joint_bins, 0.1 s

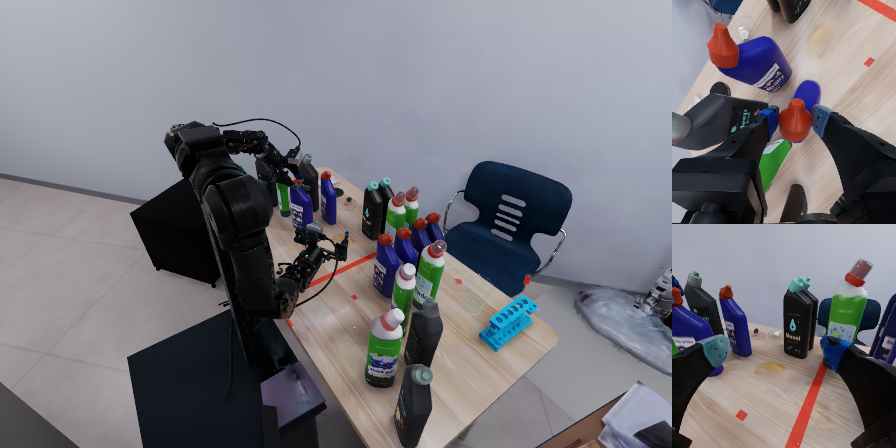R joints 3 12 -49 67 19 -14 42, 306 24 169, 87 47 17, 48 -88 0, 92. L joints -14 -75 27 89 -46 -35 26, 328 275 197, 53 -31 -79, -74 -62 -25, 32. Camera -120 -639 784, 44 66 -60, 83 -55 0

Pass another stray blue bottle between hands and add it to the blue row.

128 128 128 128 128 128 128 255 125 120 126 134 115 126 139 0
